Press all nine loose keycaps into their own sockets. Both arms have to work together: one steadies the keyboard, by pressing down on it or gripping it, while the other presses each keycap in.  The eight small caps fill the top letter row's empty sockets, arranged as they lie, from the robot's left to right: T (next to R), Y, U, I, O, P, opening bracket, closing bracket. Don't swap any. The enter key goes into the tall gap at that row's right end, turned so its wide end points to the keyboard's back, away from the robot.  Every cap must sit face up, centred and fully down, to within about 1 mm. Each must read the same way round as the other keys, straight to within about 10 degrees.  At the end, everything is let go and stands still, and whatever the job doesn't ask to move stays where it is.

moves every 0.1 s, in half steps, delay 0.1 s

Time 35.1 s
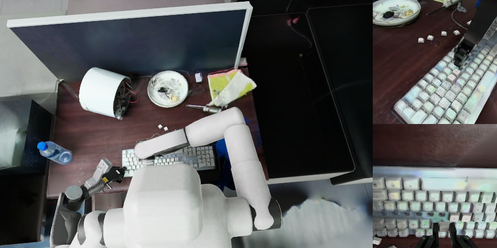C570 R451789321498598520400500490016e527699325 L420792308553565554571500430000e393721196

R502498499e496488502
Re496488502
hold
hold
hold
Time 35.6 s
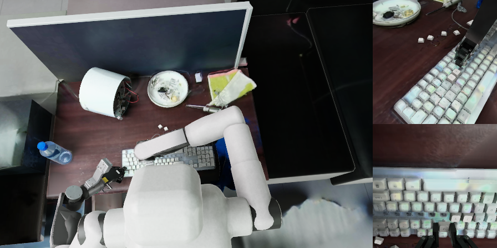C570 R452789321498598520400500491016e527697325 L420792308553565554571500430000e393721196

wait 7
R501508497
R500514496
R500512496
R500506500e489478500
R499504503e487472501
R502500510504500498514
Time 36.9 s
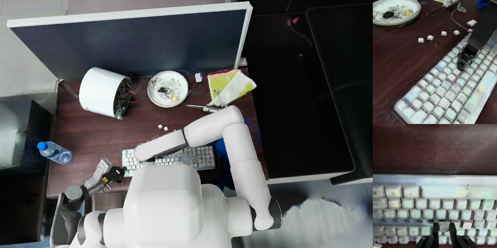C570 R451791319498598519400499491016e525696325 L420792308553565554571500430000e393721196

R500500506502502499510
R500500504500502500506
hold
R501496502e496480502
R501490502e496474502
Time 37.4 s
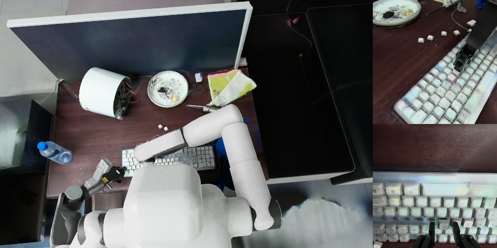C570 R451791320498598520400500491026e525694325 L420792308553565554571500430000e393721196

R500490506
R501496502489500500474 L500502500
R501500497475500497474
R501500508471502499486 L499504498
R501502508471502499500 L498506496
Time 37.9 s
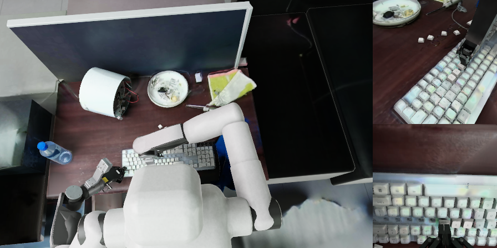C570 R452790319499600508401500490000e525692326 L420792308553565554571500430000e393721196

R500506506484504498500e500498500 L498506496
R499508507e493490499 L500506496
R500508504 L500506496
R500508506 L498506496
R502508504 L498506496
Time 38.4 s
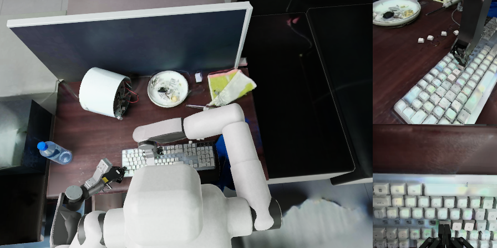C570 R452791319500600499400500491000e525692326 L420792308553565554571501429000e393721196

R501510502 L500506496
R501510502 L500506496
R501510502 L498506496
R501510502 L498506496
R501506502 L499504498
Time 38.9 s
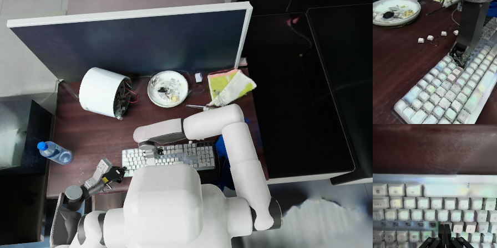C570 R452793320500600499400500491000e525693326 L420792308553565554571501429000e393721196

L500502500
hold
hold
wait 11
R500486500
R500472500
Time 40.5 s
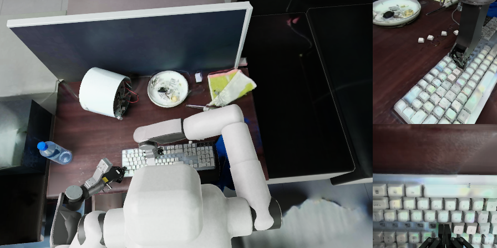C570 R452793320500600499400500491000e525693326 L420792308553565554571500430000e393721196

R500472522499486503529
R502482545499472503529
R505492569503474501522
R508496575502476499505
R506498560502482499500
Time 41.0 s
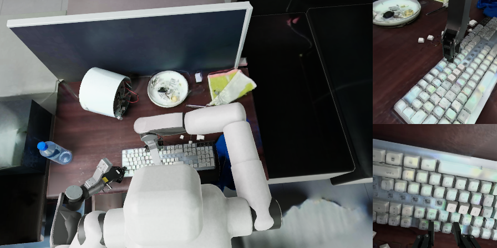C570 R453789329500600498404500473028e526690326 L420792308553565554571500430000e393721196

R503498559502484499500
R504498566500478500500
R505498568500480500500
R506500560500482500500
R502502551500482500500
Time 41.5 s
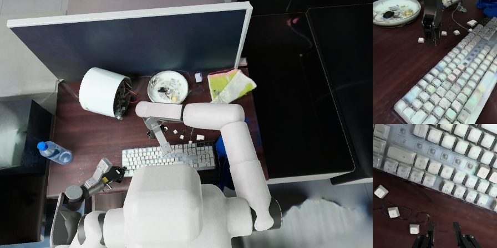C570 R455789345501600498411500455028e523690325 L420792308553565554571500430000e393721196

R503500544500486500500
R501500532501490502500e494524496
R499500518e501522497
R495504509496494502500
R500506515498490501500
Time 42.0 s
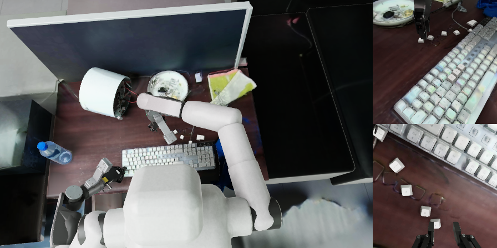C570 R456789354501600499416500446028e521694325 L420792308553565554571500430000e393721196

R497506514501490502500
R496504510498492501500
R495502509498492501500
R494504511501492502500
R496504510498492501500
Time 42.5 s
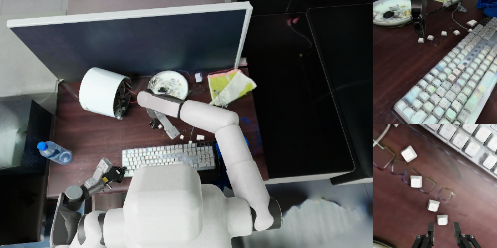C570 R457791359501600499421500439028e519696324 L420792308553565554571500430000e393721196

R495502504
R494500500
R494498496
R496498495
R494498496
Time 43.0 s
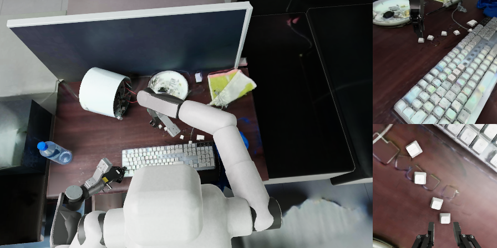C570 R457791360502600499423500437028e517697323 L420792308553565554571500430000e393721196

R495498498
R497498499
R497498497
R497498497
R497498497
R497498497
R497498497
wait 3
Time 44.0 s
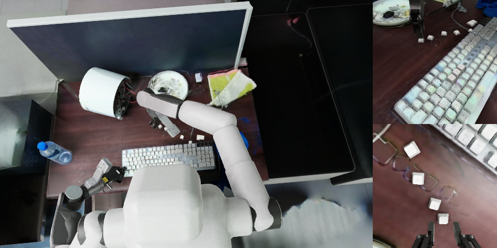C570 R456791359501600498423500436028e517698323 L420792308553565554571500430000e393721196

R498516501
R500532500
R500536494
R496530491
R494518492
R494512492e499506498
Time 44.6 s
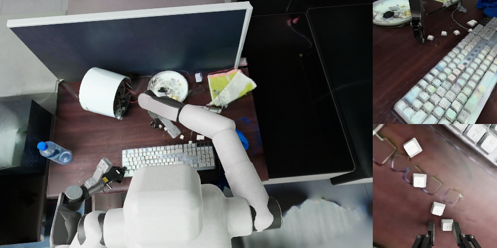C570 R457797360501600499423501436028e517704321 L420792308553565554571500430000e393721196

R498506494498500501482e498496501
R499504498500500500482
R501500502502498499488
R500500500502498499495
R500482500500500500495
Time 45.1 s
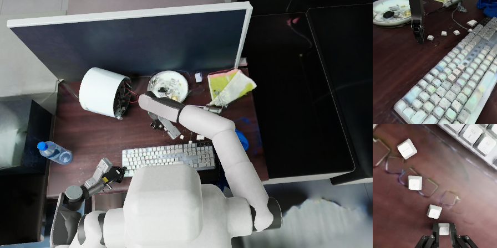C570 R456798360500600498423499436016e517705321 L420792308553565554571500430000e393721196

R503462501499500498495
R503452481502512499505
R500454459502526499500
R507474440501526497500
R505492435502524499500e534470514
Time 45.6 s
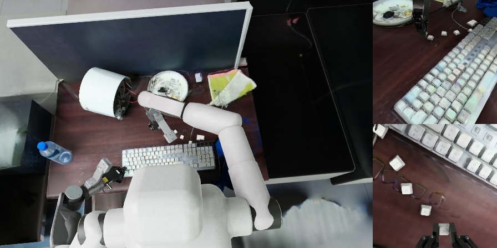C570 R456789353500600499415499448016e523699324 L420792308553565554571500430000e393721196

R505502444500518500500e521472509
R509500449501516497500
R506500437499520498500
R504502433500518500500
R503502440500516500500e508480503
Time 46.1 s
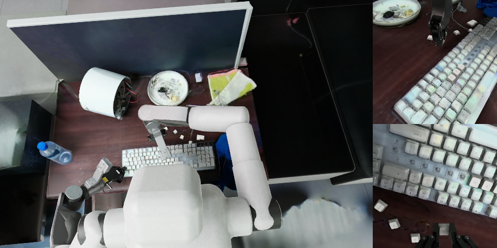C570 R456788338500600499406500466016e529695326 L420792308553565554571500430000e393721196

R503502445498516501500e501476502
R504500459501514497500
R502502464499510498500
R501502478
R502502480500508500500e494482500
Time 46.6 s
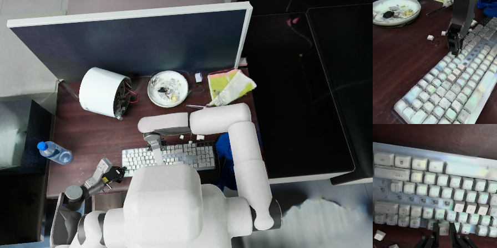C570 R456788327500600499402500479016e530692327 L420792308553565554571500430000e393721196

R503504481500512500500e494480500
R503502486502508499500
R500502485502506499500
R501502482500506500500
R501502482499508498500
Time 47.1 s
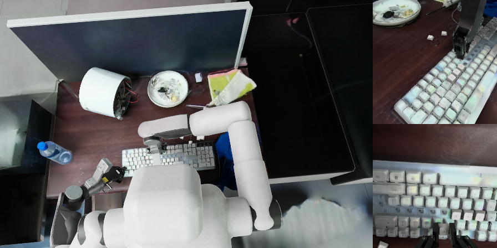C570 R456789323499600499401499487016e530690327 L420792308553565554571500430000e393721196

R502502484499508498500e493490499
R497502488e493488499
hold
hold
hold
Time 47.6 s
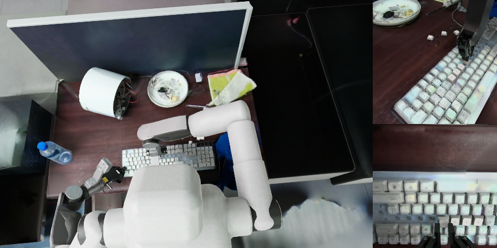C570 R456789320500600498400500492011e529689327 L420792308553565554571500430000e393721196

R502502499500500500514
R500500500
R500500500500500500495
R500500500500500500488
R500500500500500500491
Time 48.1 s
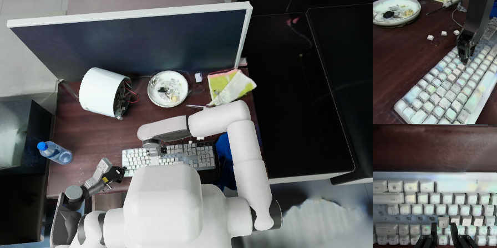C570 R456789320500600498400500492020e529689327 L420792308553565554571500430000e393721196

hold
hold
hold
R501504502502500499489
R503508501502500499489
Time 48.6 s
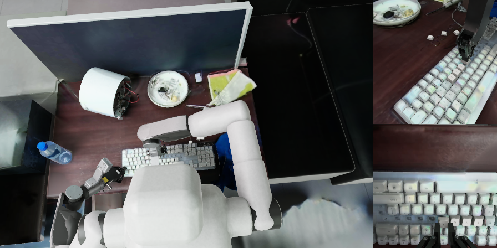C570 R456789320500600499400500492008e529689327 L420792308553565554571500430000e393721196

R502510499502498499500
R502508499
R499508498 L501504497
R500510500 L500504496
R500512500 L498506496
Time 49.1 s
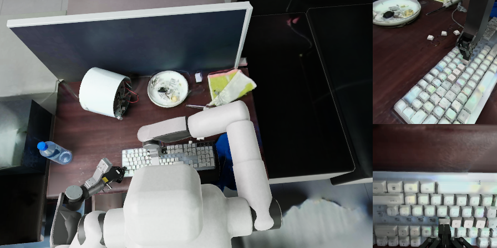C570 R456790320500600500400500491000e529689326 L420792308553565554571500430000e393721196

R500510500 L500506496
R499510498 L500506496
R500510500 L498506496
R502512499 L498506496
R502510499 L500506496
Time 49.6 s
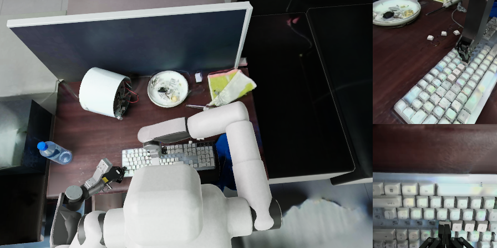C570 R456792320500600500400500491000e528690326 L420792308553565554571501429000e393721196

R502508499 L501504497
L500502500
hold
hold
hold
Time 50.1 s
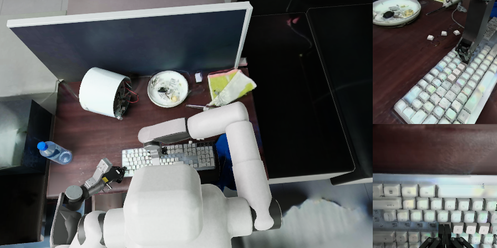C570 R457793320500600500400500491000e528691326 L420792308553565554571500430000e393721196

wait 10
R500486500
R500470500
R502470521501492502529
R503480544501486502529
R508490566503486501522
R512494575503486501505
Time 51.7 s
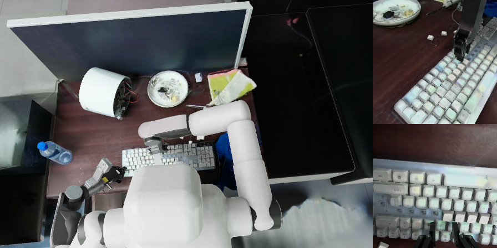C570 R457790323500600499401500485024e529688327 L420792308553565554571500430000e393721196

R511494556500492500500
R509494557500494500500
R510496565500490500500
R509496563502492499500
R508496555503492501500
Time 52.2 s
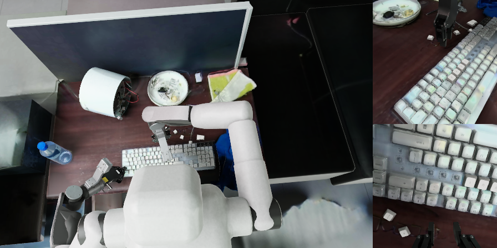C570 R460790339500600499404500473028e530688327 L420792308553565554571500430000e393721196

R504496546501490502500
R507498543500492500500
R504498535
R501498519
R499500513500496500500
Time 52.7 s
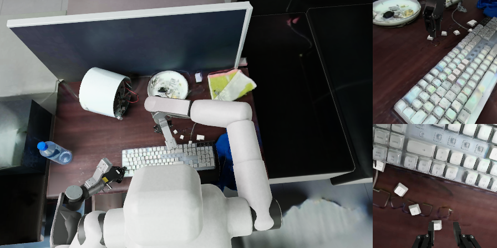C570 R462790351501600500406501467028e529689327 L420792308553565554571500430000e393721196

R499504513500492500500e502518499
R500504515e502522499
R498504510497498503500
R499502513499496503500
R500500515501496502500
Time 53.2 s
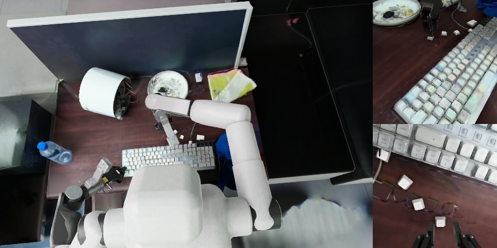C570 R463791355501600500408501462028e528692326 L420792308553565554571500430000e393721196

R499500513500496500500
R498500505
R496498502e502510499
R496498500
R496496500
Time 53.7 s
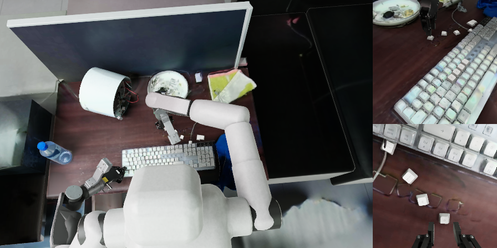C570 R464792357501600501409501459028e528693326 L420792308553565554571500430000e393721196

R499496503
R499494503
R498494501
R498496501
R498496501
R496494502
R496494500
R496496500
R496496500
R494508500
R491522499500502504500
R494526496
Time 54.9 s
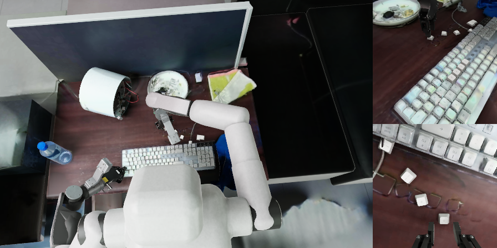C570 R463793357500600500408500460028e528695326 L420792308553565554571500430000e393721196

R499524498
R498512501
R497504499e505520496
R497500499500500500482e507520497
R496500495499502503482
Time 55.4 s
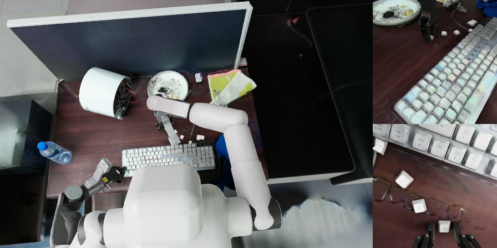C570 R463798357500600501408500460026e527699325 L420792308553565554571500430000e393721196

R497498499501500502488
R498496501500500500495
R496476500498500501495
R496456500499500503495
R493444477501510502505
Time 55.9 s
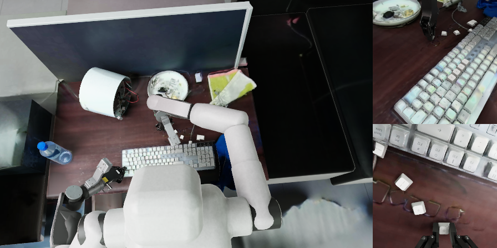C570 R463796356500600500408500460015e529699325 L420792308553565554571500430000e393721196

R494446450501518502500
R490466430501516502500
R494484429501514502500
R495494426499512503500
R496494428498512501500e506474504
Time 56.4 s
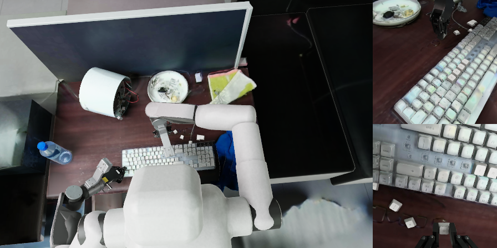C570 R462789342500600501403500474015e535694327 L420792308553565554571500430000e393721196

R495494432498512501500e497468503
R496492450502508499500
R497494456502506499500
R496494471
R498496475498504501500e492480501
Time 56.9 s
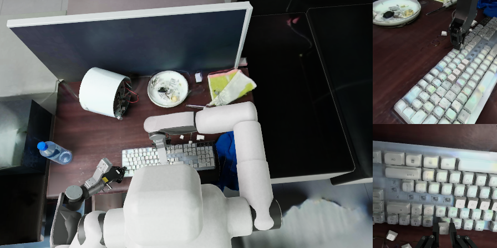C570 R461789329500600501401500483015e535691327 L420792308553565554571500430000e393721196

R499496477500506500500e492476501
R499494481502504499500
R496496480500504500500
R497496484
R499496481498504501500
